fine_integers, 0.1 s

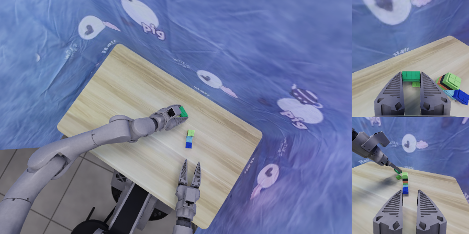R 432 -171 120, 82 19 -54, 22 -97 0, 51. L 641 -22 74, 52 -34 -79, -56 -83 -1, 61. Camera 498 -51 1012, 11 5 -99, 43 -90 0
43177,-17053,12003,-26455,-3002,-14522,5111,64100,-2154,7401,26811,-8225,9322,6128

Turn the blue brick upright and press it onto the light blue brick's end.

44751,-15736,9945,-26559,-3521,-14002,4517,64461,-2213,7135,26815,-8201,9430,5506
